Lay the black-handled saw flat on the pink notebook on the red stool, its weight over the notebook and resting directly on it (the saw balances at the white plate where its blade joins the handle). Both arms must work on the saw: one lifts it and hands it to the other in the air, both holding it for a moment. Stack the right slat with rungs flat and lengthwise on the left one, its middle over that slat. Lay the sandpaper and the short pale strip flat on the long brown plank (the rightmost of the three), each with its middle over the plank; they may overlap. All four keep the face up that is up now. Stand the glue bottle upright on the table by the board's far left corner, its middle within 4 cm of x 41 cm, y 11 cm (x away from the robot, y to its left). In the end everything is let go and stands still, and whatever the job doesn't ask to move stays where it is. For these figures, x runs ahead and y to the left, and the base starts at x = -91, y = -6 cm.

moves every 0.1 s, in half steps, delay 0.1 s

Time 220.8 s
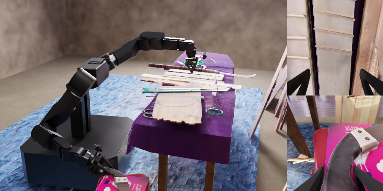C520 R461720587590538476475498403045e358696645 L586650789514599496470500405079e505595816

R502512498e535544536
R504512491503506493490
R501514494
R499510496e517520517
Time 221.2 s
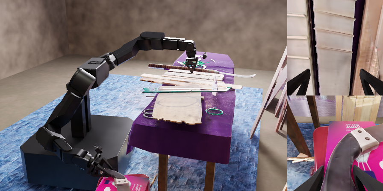C520 R461722587590537477475499403045e362701649 L586650789514599496470500404079e505595816

R502502498e517520515
R503494493499506496490
hold
hold
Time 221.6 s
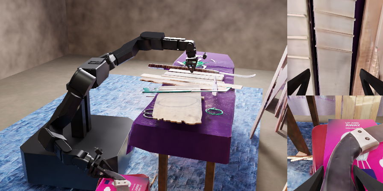C520 R461723586589538476475499403045e363703651 L586650789514599496470500404079e505595816

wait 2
R504496501
R504496501
R504494501
R504494501
R504494501
R504494501
R504494501500498498531 L500520502
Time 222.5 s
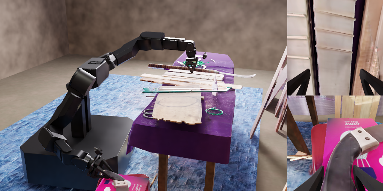C520 R460724586589538476474499403045e364703651 L586650789514599496470500404079e505595816

R502496502500500498531 L500536502
R502500500500500500527e519518513 L496542503
R500504500500500500507e521522516 L494532499
R484482499 L497520494
